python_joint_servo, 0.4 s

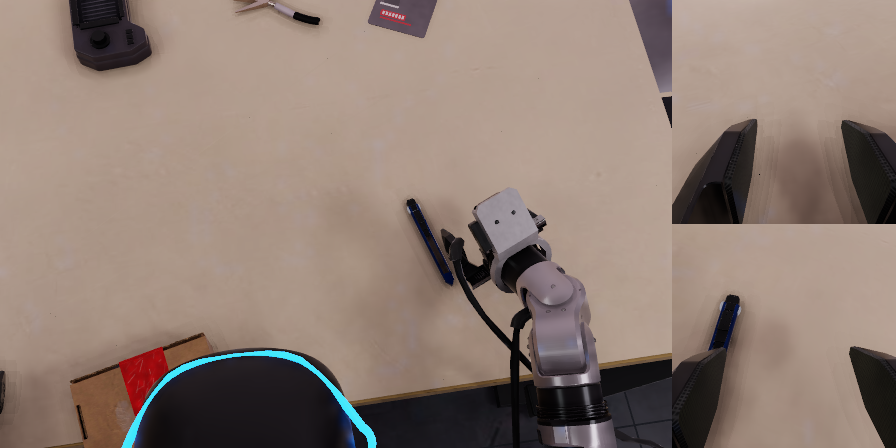R joints -10 -41 -13 -9 17 38 32, 330 -249 49, 81 26 -53, 39 -91 15, 71. L joints 15 35 32 13 -27 -7 -48, 218 335 26, 91 -22 -35, -26 -96 -7, 49. Camera 23 -39 815, 39 -6 -92, -12 -99 1
right.servo_j([-0.175, -0.712, -0.234, -0.161, 0.304, 0.671, 0.553])
right.gripper.move(0.071)
left.servo_j([0.259, 0.617, 0.553, 0.228, -0.468, -0.118, -0.843])
left.gripper.move(0.049)

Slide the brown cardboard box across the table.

right.servo_j([-0.232, -0.779, -0.195, -0.201, 0.338, 0.828, 0.596])
right.gripper.move(0.063)
left.servo_j([0.460, 0.556, 0.576, 0.085, -0.511, -0.212, -0.972])
left.gripper.move(0.028)
